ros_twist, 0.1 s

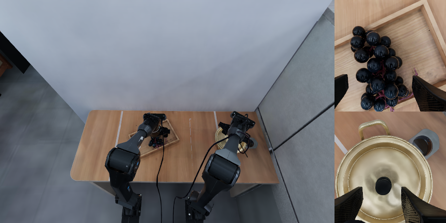R 324 -340 117, 22 -17 -96, -60 -80 0, 54. L 338 70 69, 19 3 -98, 4 -100 -2, 91. Camera -101 -31 955, 56 4 -83, 5 -100 -1

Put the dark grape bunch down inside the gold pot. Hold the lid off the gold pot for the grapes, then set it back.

right_twist: {linear: {x: 0.006, y: -0.003, z: -0.022}, angular: {x: 0.00, y: 0.00, z: 0.00}}
right_gripper: {position: 0.053}
left_twist: {linear: {x: 0.006, y: -0.002, z: -0.050}, angular: {x: 0.00, y: 0.00, z: 0.00}}
left_gripper: {position: 0.091}
